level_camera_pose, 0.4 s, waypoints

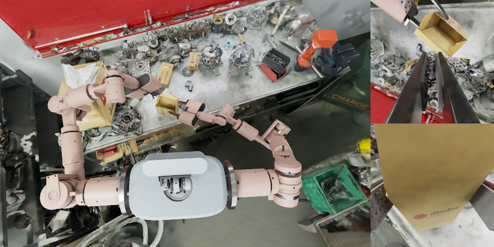R -64 1120 504, -77 46 45, 49 -3 87, 73. L -145 909 488, 35 90 27, -87 41 -27, 7. Camera 1253, 0 94 34, 100 0 0
R484780376423546545549497587073 L464727372535590527413541473007

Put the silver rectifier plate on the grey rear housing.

R484784377423546544549499587032 L461729375533588533421545459000
